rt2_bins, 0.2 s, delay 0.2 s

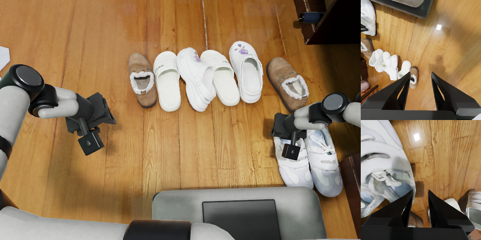R 374 -186 97, 2 16 -99, 23 96 16, 33. L 357 348 294, 0 -33 -94, -32 89 -31, 48. Camera 75 167 977, 39 -3 -92, -5 -100 1

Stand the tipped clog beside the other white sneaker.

0 137 142 130 126 124 98 150 128 128 128 128 128 128 118
